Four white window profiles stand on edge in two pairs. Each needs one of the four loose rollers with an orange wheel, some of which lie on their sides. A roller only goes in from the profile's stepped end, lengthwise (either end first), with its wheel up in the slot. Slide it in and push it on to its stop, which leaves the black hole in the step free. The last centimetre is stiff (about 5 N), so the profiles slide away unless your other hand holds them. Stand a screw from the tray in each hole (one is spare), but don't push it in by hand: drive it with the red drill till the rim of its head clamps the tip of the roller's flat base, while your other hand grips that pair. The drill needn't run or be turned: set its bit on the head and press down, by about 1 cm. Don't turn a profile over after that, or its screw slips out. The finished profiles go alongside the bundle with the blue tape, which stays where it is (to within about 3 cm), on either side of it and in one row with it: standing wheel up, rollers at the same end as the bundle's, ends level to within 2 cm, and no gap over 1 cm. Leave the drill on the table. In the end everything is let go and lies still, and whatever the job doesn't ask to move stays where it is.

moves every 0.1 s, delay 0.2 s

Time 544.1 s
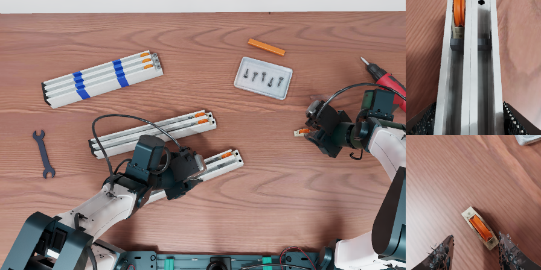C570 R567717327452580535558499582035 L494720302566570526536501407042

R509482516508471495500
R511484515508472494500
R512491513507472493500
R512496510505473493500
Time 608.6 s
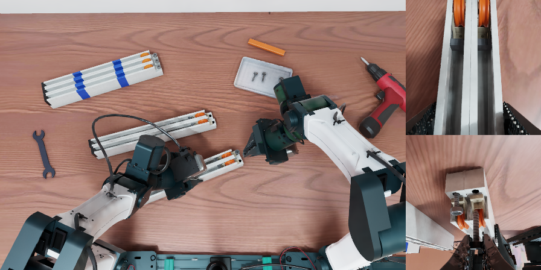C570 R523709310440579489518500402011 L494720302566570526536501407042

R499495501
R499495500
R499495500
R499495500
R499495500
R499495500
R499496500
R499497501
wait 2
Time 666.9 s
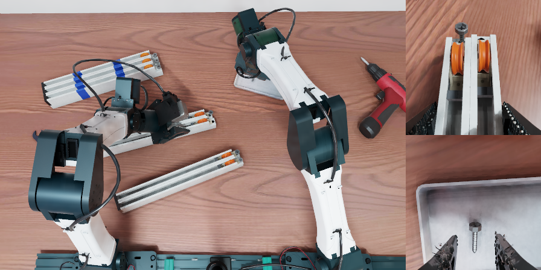C570 R535720376512594533593500464030 L486719336575563520526500403042

R502500506504502498500
R502500505504502497500
R503500502502502497500
R504500501502501497500
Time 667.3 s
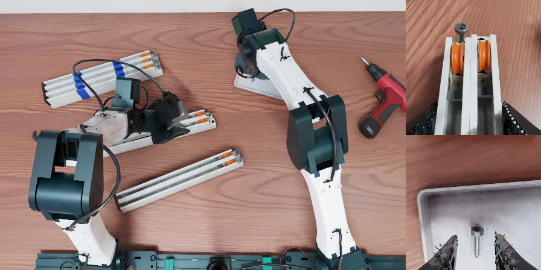C570 R535720377512593535593501463030 L486719336575563520526500403042

R503500501502501497500
R503499501502501497500
R503499500502501497500
R503499500502501497500
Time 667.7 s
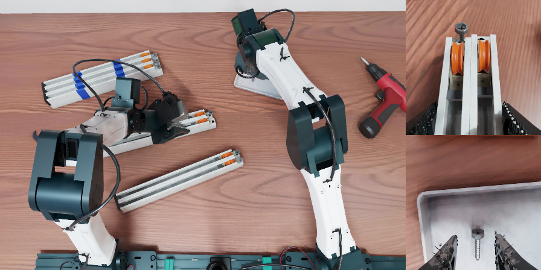C570 R535721378513593535593502462030 L486719336575563520526500403042

R503499500501501497500
R503498501502501497500
R503497501502501497500
R503497501502501497500
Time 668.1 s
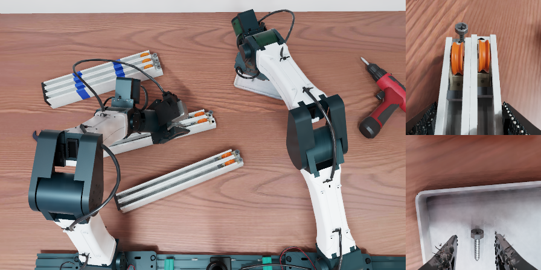C570 R535721377513593535593501462030 L486719336575563520526500403042

R503497501502501497500
R503497501502501497500
R503497501502501497500
R503497501502501497500
R502497501502501498500
R501498500
R500497500
R500496500
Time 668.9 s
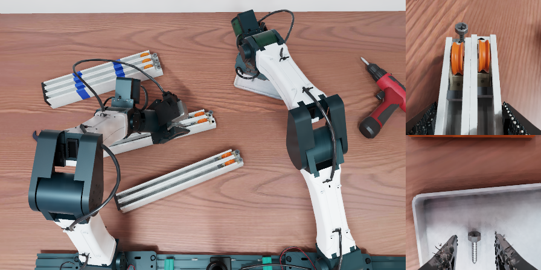C570 R536721378515592535592500462030 L486719336575563520526500403042

R499495501
R499495501
R498500500
R497504500
R497506499
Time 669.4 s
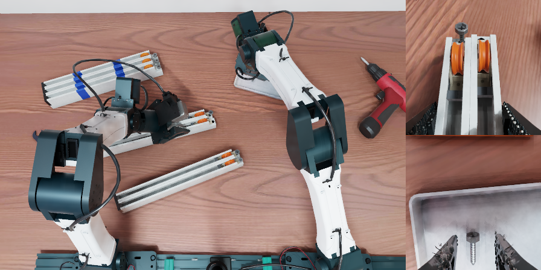C570 R536722378515592535592499461030 L486719336575563520526500403042

R497506499
R499507500
R500506499
R500508499
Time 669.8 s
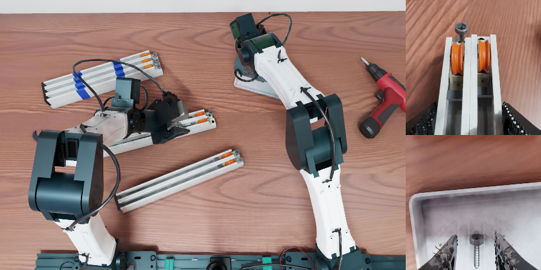C570 R535723378515592536592500461030 L486719336575563520526500403042

R500510499
R500509499
R500508498
R500506498
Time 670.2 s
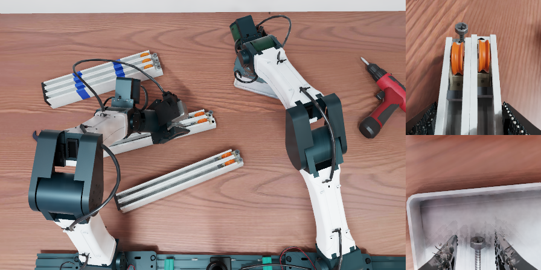C570 R535725378515592537592501461030 L486719336575563520526500403042

R500504499
R500504499
R500504499
R500504499
R500504499
R500504499
R500504499
R500503499
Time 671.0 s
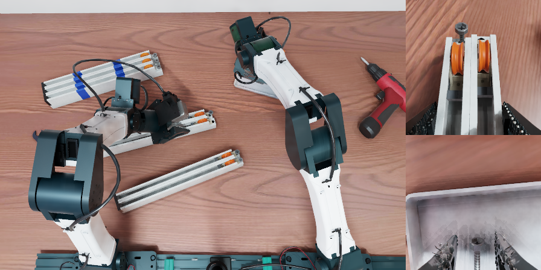C570 R535726378515592537592500461030 L486719336575563520526500403042

hold
hold
hold
hold
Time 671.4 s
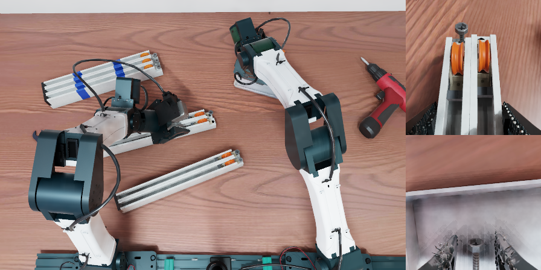C570 R535727377515592536592500461030 L486719336575563520526500403042

R499499500500500500470
R500499500500500500470
R500499500500500500490
R500499501500500500490
R500499500500500500490
